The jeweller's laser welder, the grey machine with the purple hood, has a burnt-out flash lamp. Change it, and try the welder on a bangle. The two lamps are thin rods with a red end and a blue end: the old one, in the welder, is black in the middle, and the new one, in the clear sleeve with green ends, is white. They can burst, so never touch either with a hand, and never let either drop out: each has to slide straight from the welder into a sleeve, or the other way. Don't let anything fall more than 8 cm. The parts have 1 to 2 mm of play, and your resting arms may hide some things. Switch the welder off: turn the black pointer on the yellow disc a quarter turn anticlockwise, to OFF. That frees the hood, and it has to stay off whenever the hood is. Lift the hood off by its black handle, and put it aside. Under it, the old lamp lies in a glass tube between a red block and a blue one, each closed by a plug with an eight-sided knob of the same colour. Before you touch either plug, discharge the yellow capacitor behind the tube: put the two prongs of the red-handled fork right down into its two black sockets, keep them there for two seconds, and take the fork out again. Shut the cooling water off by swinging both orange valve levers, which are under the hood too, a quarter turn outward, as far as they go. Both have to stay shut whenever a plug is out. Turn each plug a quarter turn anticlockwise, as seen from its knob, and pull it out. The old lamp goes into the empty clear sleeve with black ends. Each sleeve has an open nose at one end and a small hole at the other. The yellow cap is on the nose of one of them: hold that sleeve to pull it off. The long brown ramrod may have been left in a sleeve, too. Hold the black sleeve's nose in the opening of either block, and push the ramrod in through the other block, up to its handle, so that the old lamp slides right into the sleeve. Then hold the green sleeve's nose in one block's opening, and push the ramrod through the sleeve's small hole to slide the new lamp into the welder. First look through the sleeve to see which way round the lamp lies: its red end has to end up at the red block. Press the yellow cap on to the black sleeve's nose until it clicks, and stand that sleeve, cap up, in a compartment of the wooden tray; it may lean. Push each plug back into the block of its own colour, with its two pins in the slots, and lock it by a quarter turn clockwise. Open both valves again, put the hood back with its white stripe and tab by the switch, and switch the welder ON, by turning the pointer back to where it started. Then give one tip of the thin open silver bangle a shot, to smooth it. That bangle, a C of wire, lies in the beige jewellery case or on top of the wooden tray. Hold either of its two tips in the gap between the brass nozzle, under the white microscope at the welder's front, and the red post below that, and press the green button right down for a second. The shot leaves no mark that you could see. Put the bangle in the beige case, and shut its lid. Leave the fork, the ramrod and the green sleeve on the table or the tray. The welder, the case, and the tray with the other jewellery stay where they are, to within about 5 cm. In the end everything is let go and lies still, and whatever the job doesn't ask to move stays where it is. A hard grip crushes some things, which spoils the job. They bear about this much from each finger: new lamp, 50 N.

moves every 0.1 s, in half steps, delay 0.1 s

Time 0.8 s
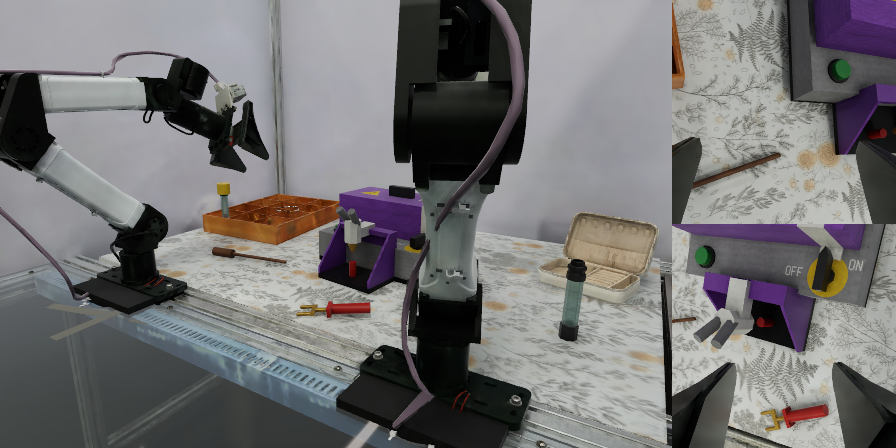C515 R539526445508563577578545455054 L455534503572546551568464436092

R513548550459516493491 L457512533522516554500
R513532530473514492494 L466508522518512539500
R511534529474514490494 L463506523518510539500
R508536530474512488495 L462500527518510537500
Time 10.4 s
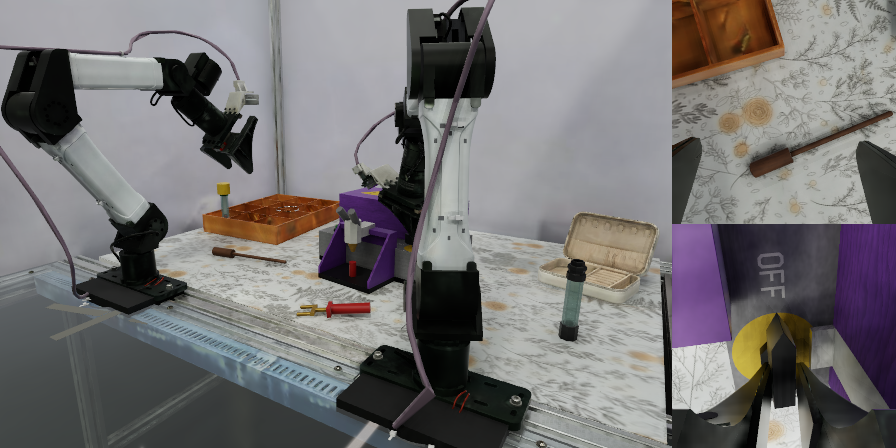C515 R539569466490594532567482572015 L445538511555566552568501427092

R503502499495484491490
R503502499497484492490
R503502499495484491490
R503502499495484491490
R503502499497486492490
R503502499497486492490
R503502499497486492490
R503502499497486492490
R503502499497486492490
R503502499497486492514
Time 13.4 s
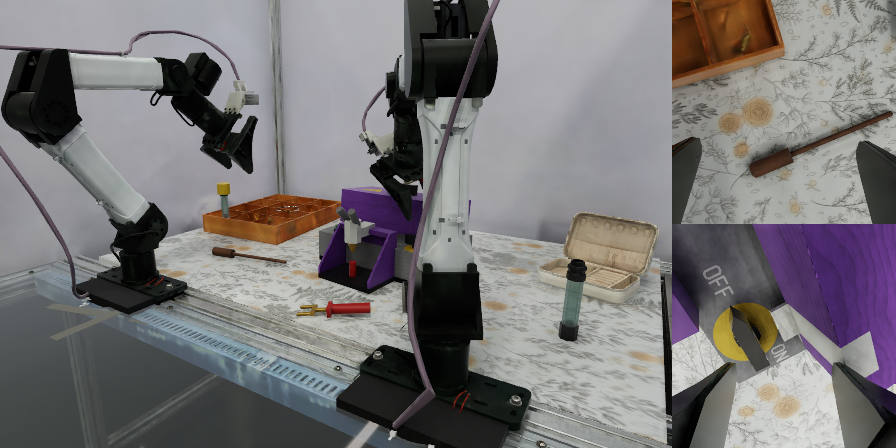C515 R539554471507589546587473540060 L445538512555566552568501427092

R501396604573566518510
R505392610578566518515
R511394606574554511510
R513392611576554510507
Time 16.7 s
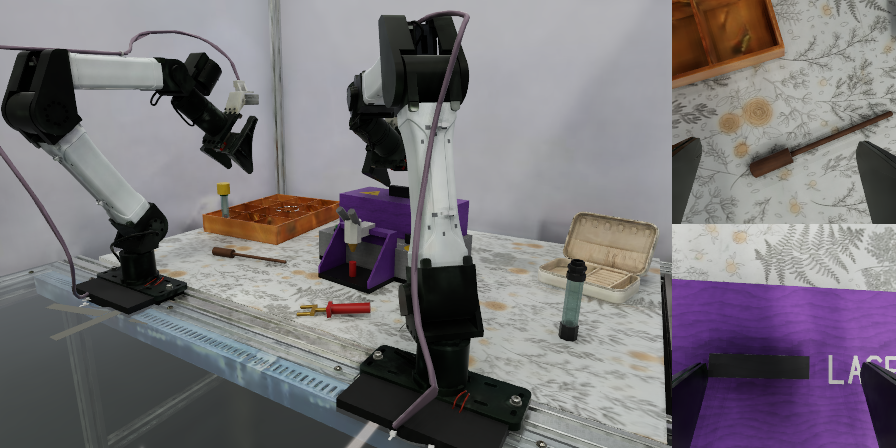C515 R539544499558553562576490436091 L445538512555566552568501427092

R493474516519506511500
R493474516519506511500
R491476516519506511500
R491476516519506511500
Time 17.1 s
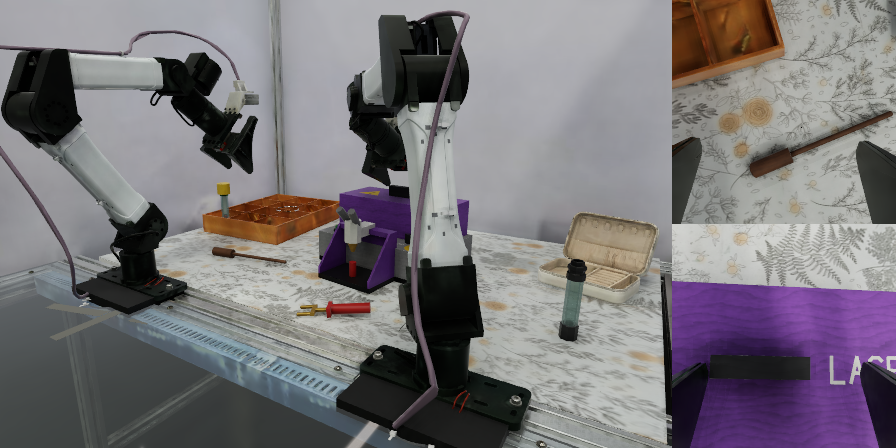C515 R539544499558553562576491436091 L445538512555566552568501427092

R491476516519506511500
R491476516519506511500
R493476516519506511500
R493478515516504509500
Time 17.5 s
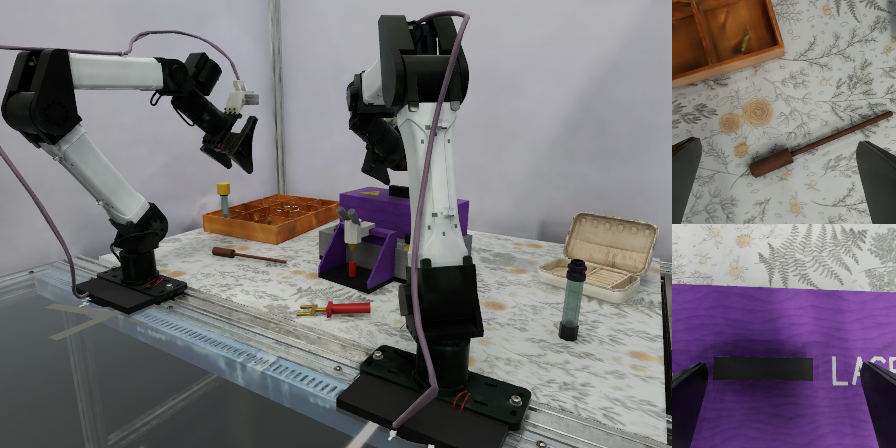C515 R539543499558552562576493435091 L445538512555566552568501427092

R495480511514504508500
R495480511512504508500
R496480509512504508500
R496480509512504508500
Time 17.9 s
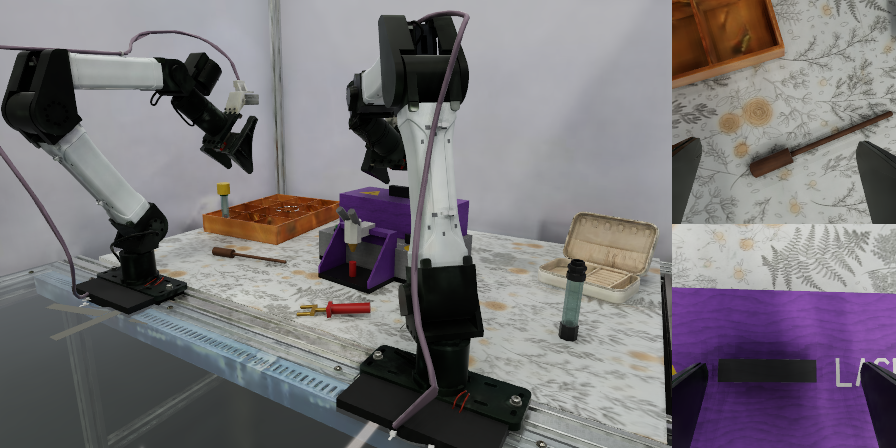C515 R539543500558552563576494435091 L445538512555566552568501427092

R494484508512504508500
R495486506512504508500
R495486506510504507500
R495486506510504507500
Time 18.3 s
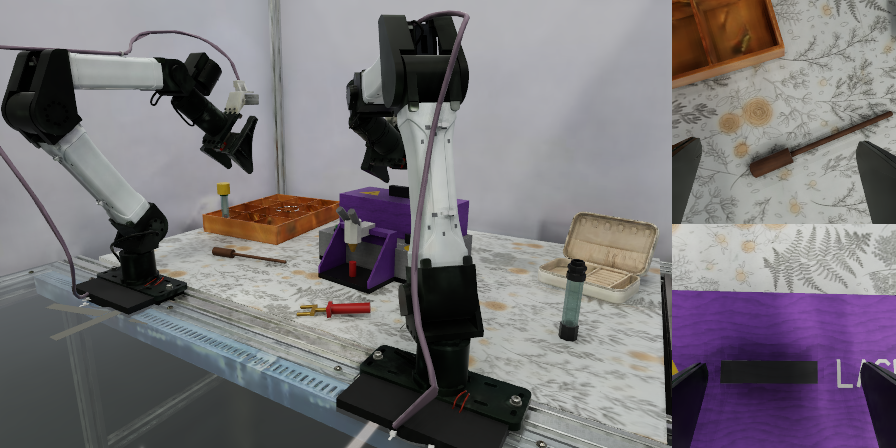C515 R539542500558552563576495435091 L445538512555566552568501427092

R495486506510504507500
R495486506510502507500
R495486506510502507500
R495486506510502507500
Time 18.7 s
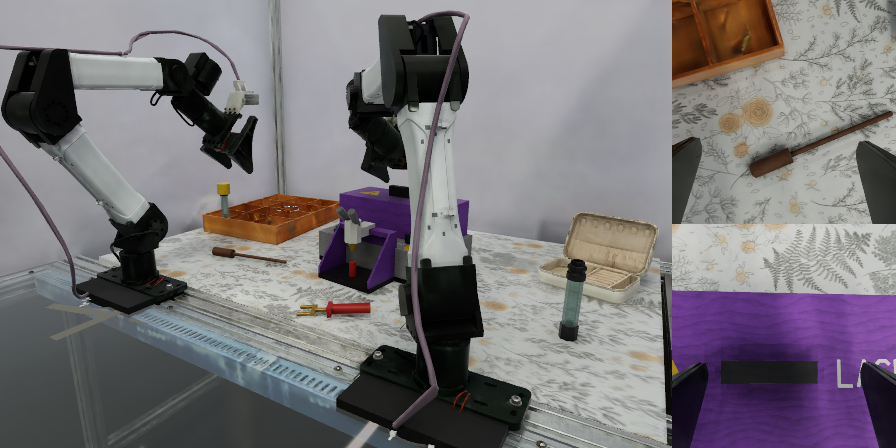C515 R539542500558551563575495435091 L445538512555566552568501427092

R495486506510502507500
R496502509510502507500
R495514511510502507500
R496518509508502506500
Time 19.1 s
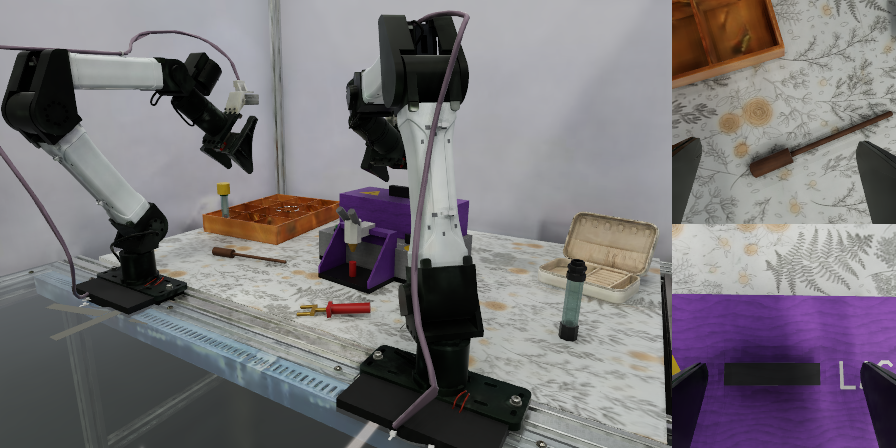C515 R538542501558550564575497434091 L445538512555566552568501427092

R497532503
R498536499
R498540499
R499534497
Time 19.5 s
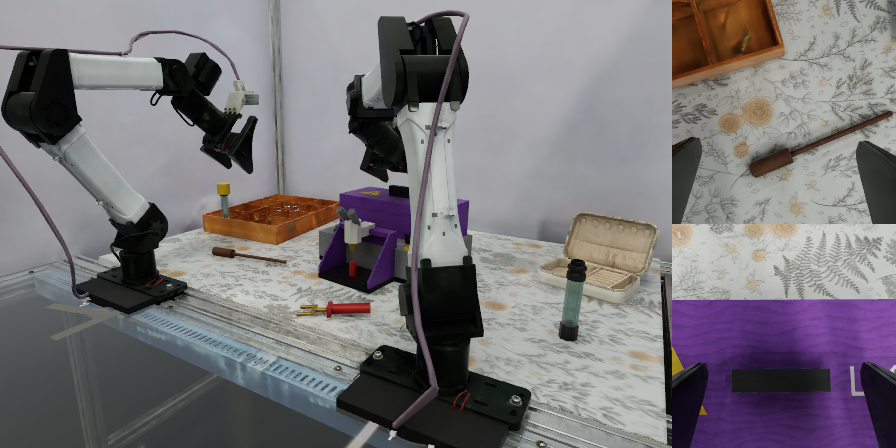C515 R538543502558549565575500434091 L445538512555566552568501427092

R498532499
R498534499
R499538497
R499542497
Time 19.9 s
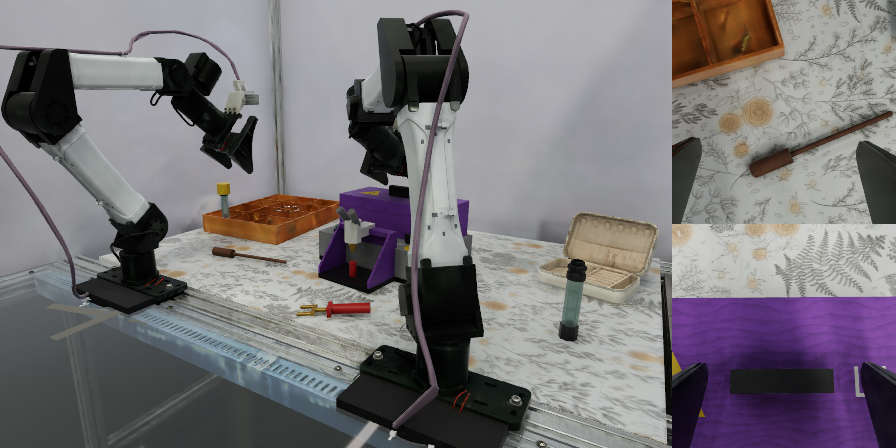C515 R538545502558548566575501434091 L445538512555566552568501427092

R499538497
R499532497
R499528497
R500528496
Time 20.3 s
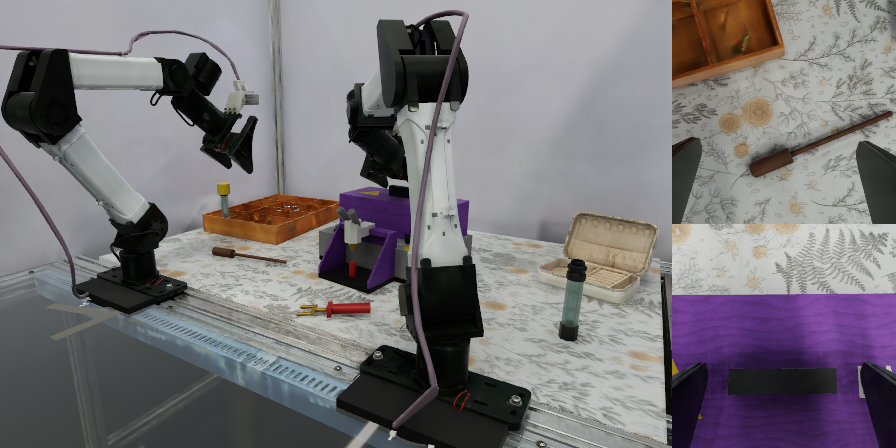C515 R538546502558548566575501434091 L445538512555566552568501427092

R498528495
R498528495
R498528495
R498528495
R498528495
R498528495
R498528495
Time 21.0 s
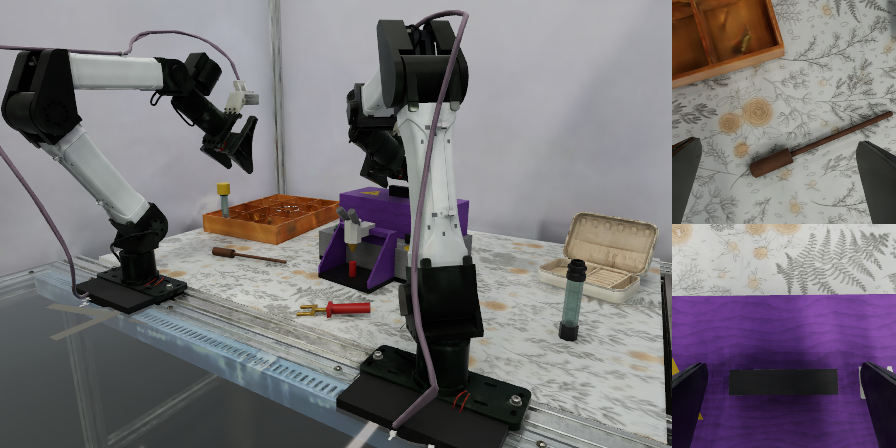C515 R538547502558548566575501434091 L445538512555566552568501427092

R500526496
R499518497
R498508499
hold
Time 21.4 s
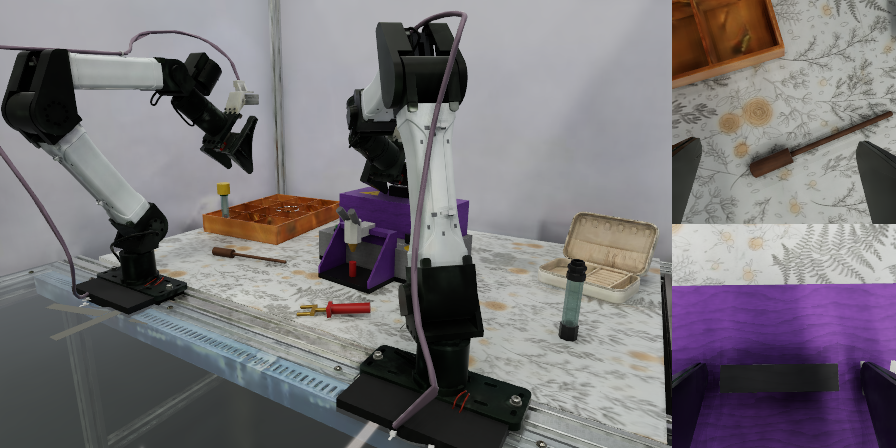C515 R538550502558550565574500433091 L445538512555566552568501427092

hold
R498502499499498502460
R498502499499498502460
R498502499499498502460
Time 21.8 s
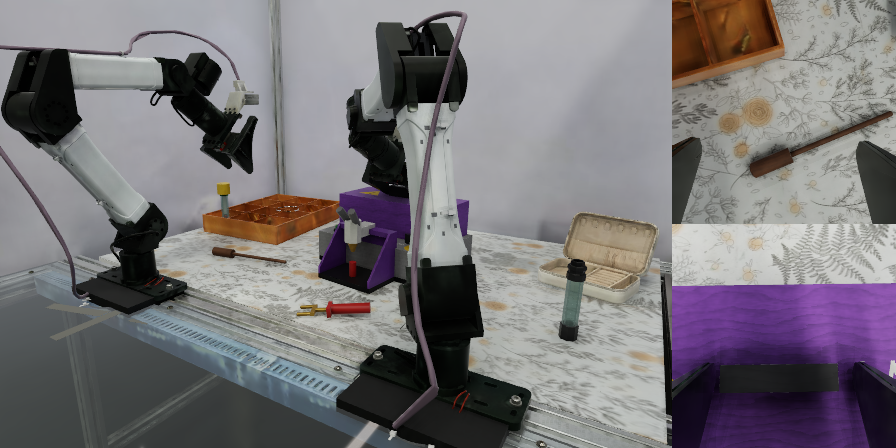C515 R538550502558549565574500433071 L445538512555566552568501427092

R498504499499500502460
R499504497499500502460
R499504497499500502460
R501496498
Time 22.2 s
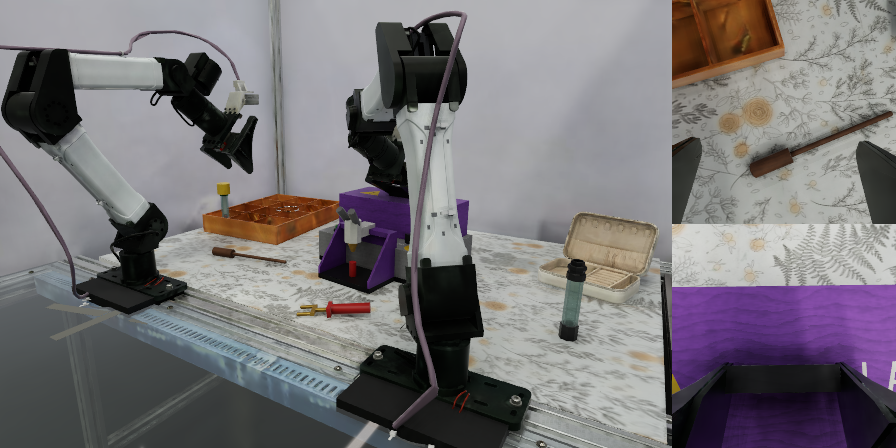C515 R538549502558549565575500433060 L445538512555566552568501427092

R501490498
R501482498
R501476498
R501466498
R501456498
R500446500
R501434498
R501428498
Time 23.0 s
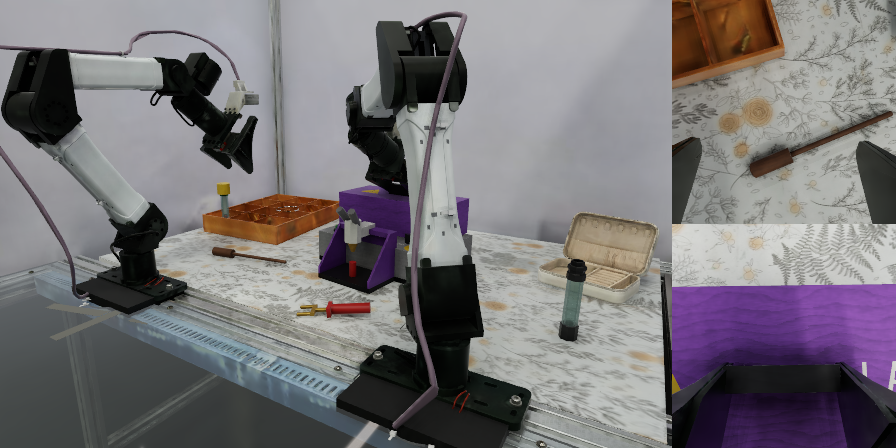C515 R538548501558551564574500433060 L445538512555566552568501427092

R500424500
R501420503
R501418503506498501490
R501416503506498501490
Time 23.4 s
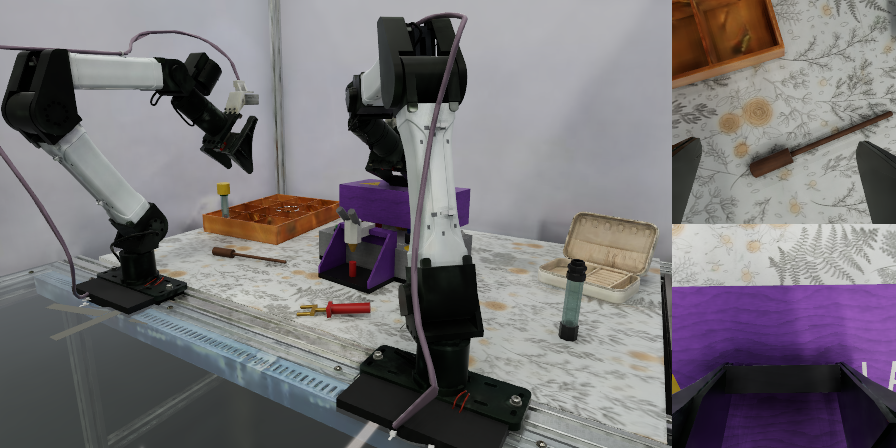C515 R538542501558552563574498433060 L445538512555566552568501427092

R500418500506498501490
R500432500506498501490
R502446501506500501490
R518438489
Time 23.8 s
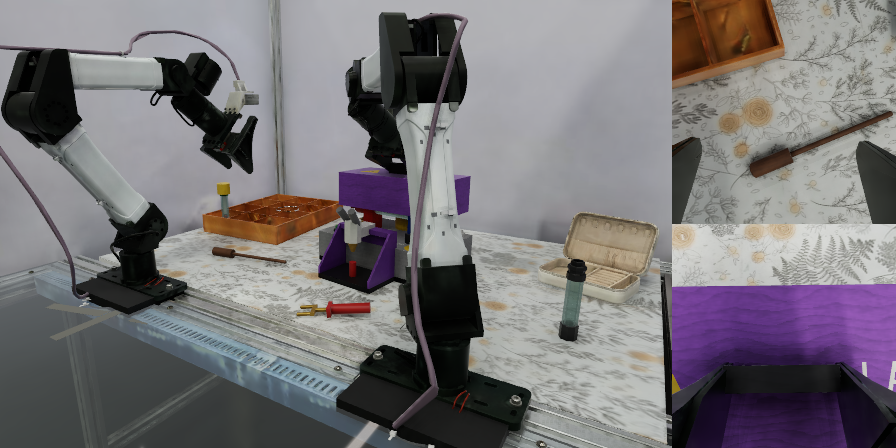C515 R538536501558552563575499433060 L445538512555566552568501427092

R536418479508500501490
R554400478511498500490
R570380477514500502490
R584370490518500499490
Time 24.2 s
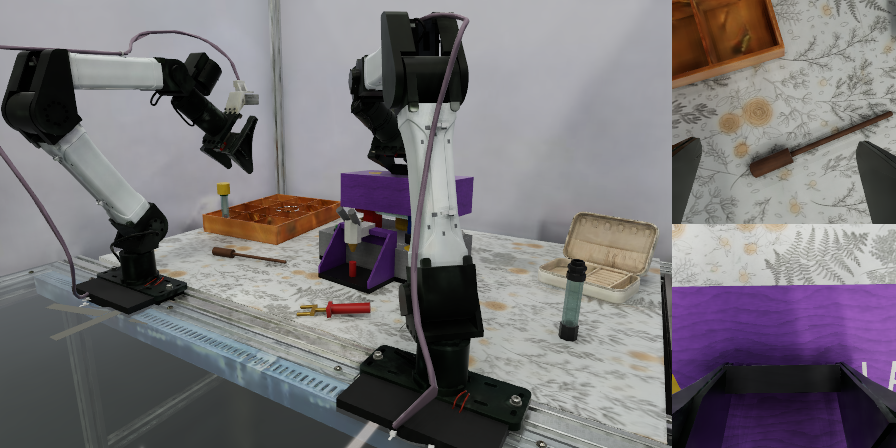C515 R540537500556555562575498434060 L445538512555566552568501427092

R591366502521500496490
R602384511517500492490
R597408524516498494490
R579436540511494494490
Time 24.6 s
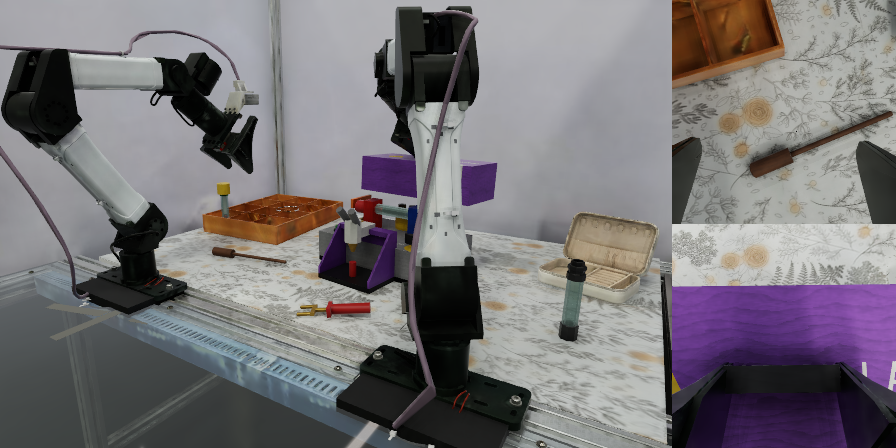C515 R553527501558553563573501432060 L445538512555566552568501427092

R567466555507492494490
R563496566502490495490
R564504568502492495490
R561496560507492494490
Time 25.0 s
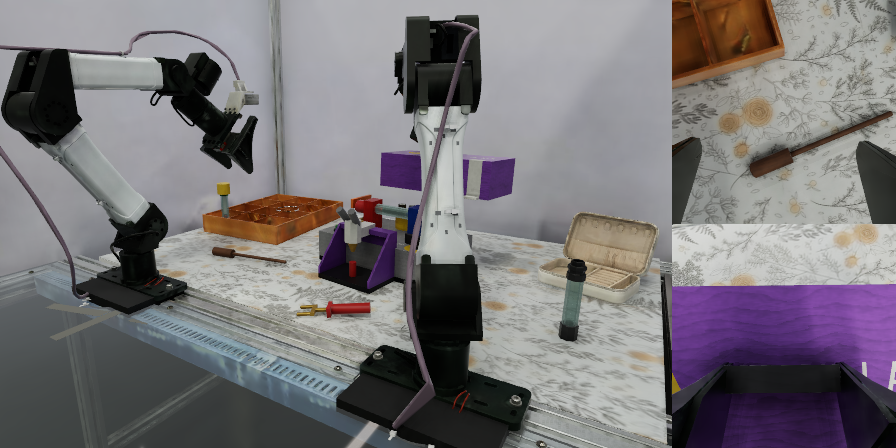C515 R564529507558554561573499432060 L445538512555566552568501427092

R558480557513494495490
R547482546518494495490
R541488540520494494490
R534500535520494494490
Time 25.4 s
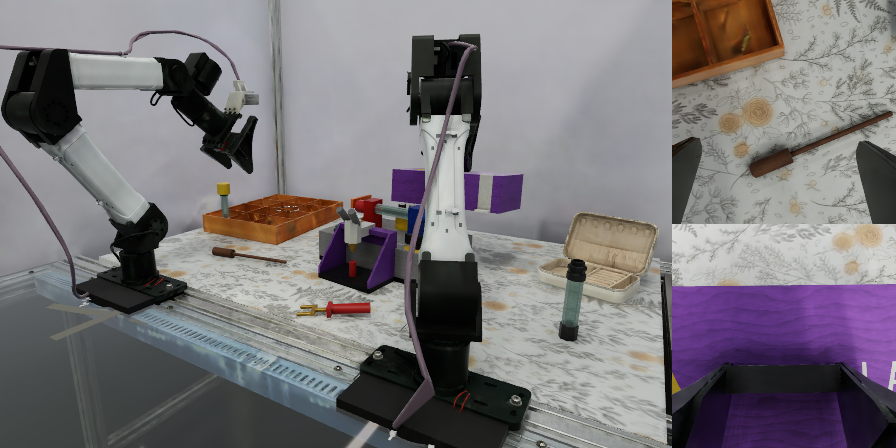C515 R571538513557557560574497433060 L445538512555566552568501427092

R532518532518494495490
R531528527516496494490
R534528531516496494490
R534530531516496494490
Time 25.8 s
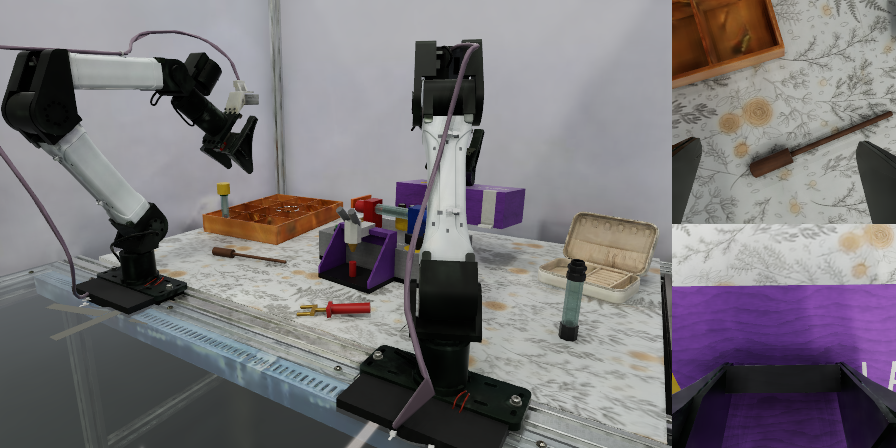C515 R573547514556556561574498433060 L445538512555566552568501427092

R535528534519496493490
R534530531516496494490
R532524530516496494490
R528502530519498493490
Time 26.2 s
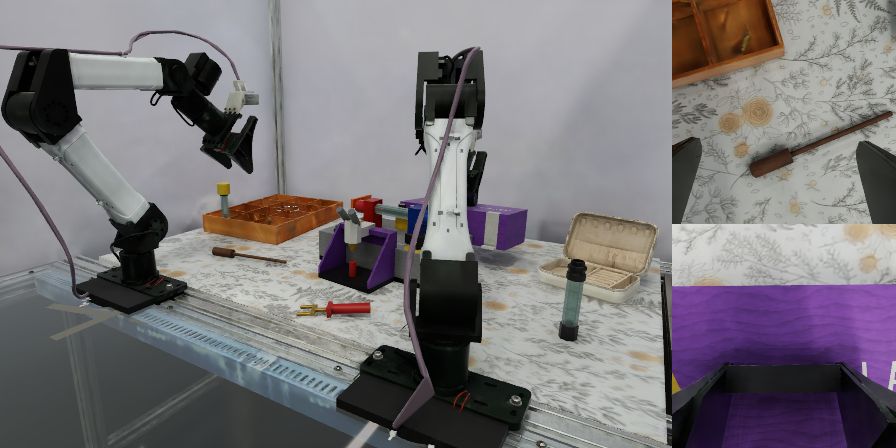C515 R576559515556557560575498433060 L445538512555566552568501427092

R524492529519498493490
R521484527519498493490
R520480524519496493490
R519484522516496494490
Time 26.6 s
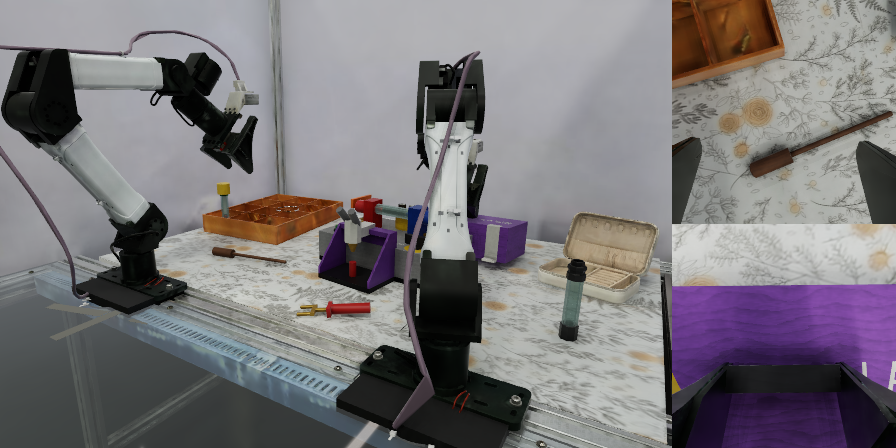C515 R577565517556556561574498433060 L445538512555566552568501427092

R520486520514498493490
R519486517511498494490
R518488515510498493490
R517492512509498495490
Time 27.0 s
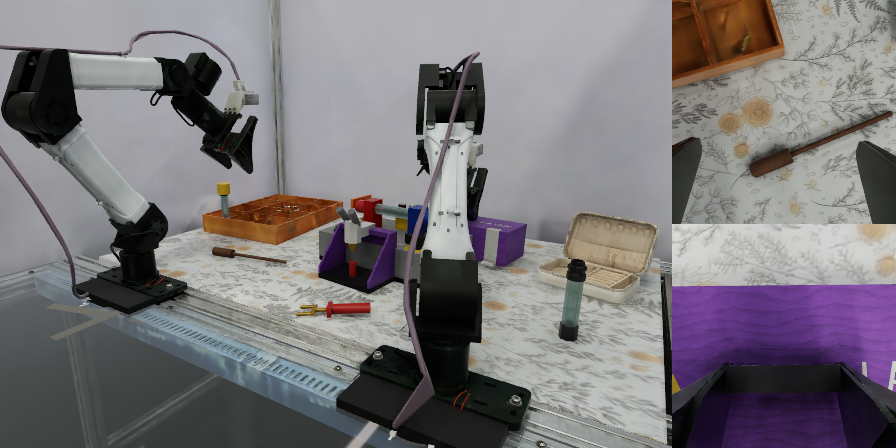C515 R577567518556553563575500433060 L445538512555566552568501427092

R517498510507498494490
R516500509506498496490
R516500509506498496490
R515498507
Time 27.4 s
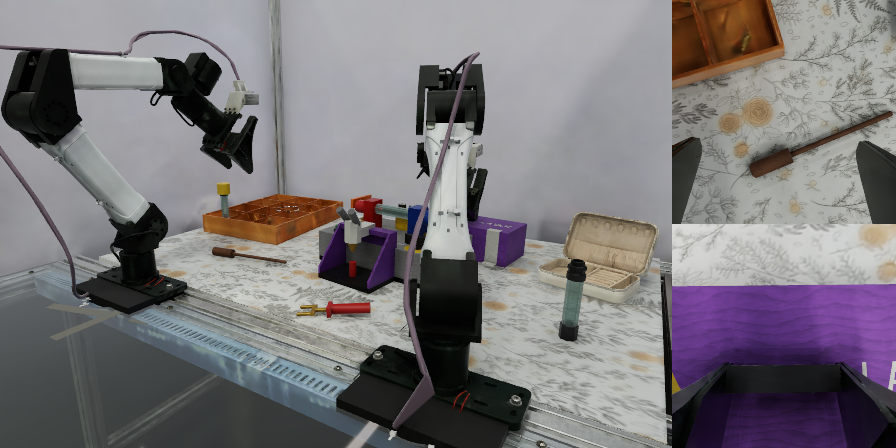C515 R577567518557551564575500434060 L445538512555566552568501427092

R515498507
R514498504
R514498504
R514498504
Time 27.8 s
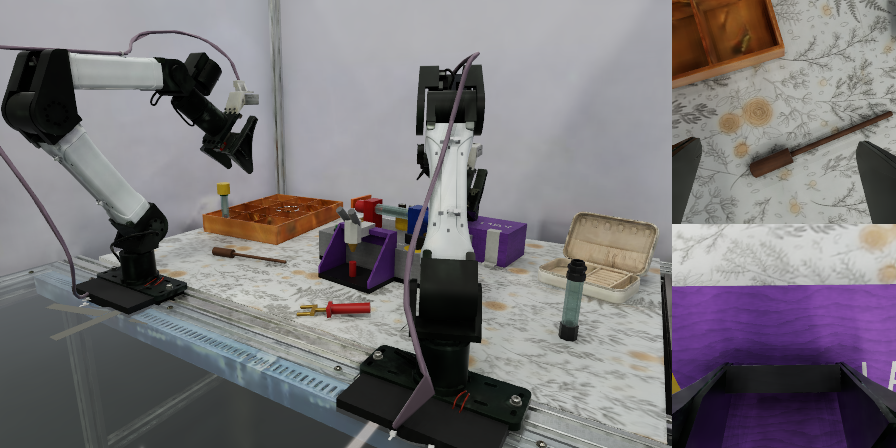C515 R578567519557551565575500434060 L445538512555566552568501427092

R514498504
R514498504
R514498504
R512498503
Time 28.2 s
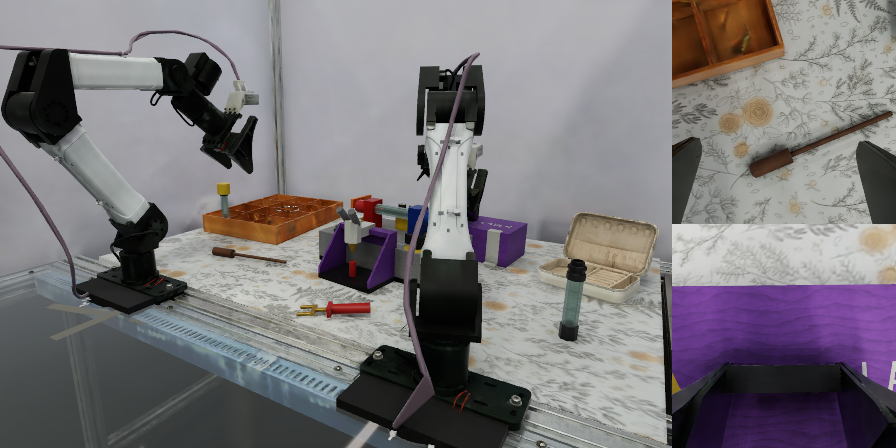C515 R578567519557550565575500434060 L445538512555566552568501427092

R508496501
R505498502
R504498502
R504496502
R504498502
R504496502
R504496502
R504498502
R504498502
R504498502
R504498502
R504498502500500500533 L502502470499508506493
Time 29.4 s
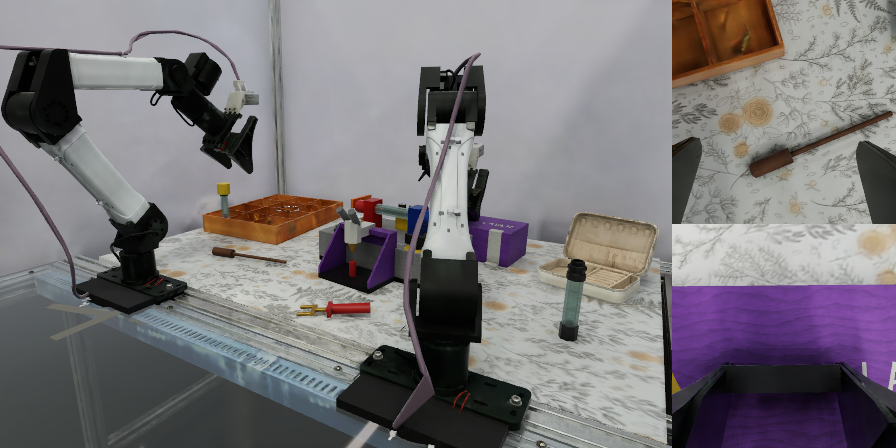C515 R579567519557550565575500434060 L445538512555566552568501427092

R504496502500500500533 L506504439496516514493
R504498502500500500532 L509506412495524520493
R502496501 L500506428494518517500
R497482501 L500510432494514519491
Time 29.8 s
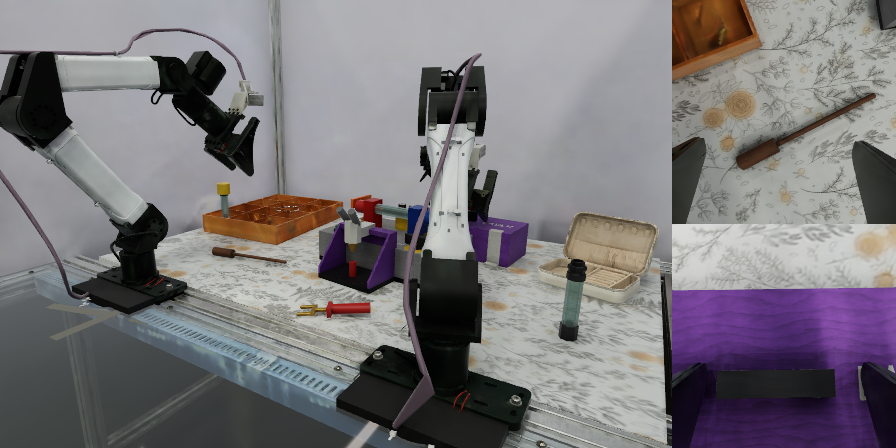C515 R580567519557550565575501434092 L448538503557568546560503420087

R496466500 L504516434495512522491
R496452500 L515522419493516525493
R496452500 L509514436494512519500
R496438500 L505516445495506520491
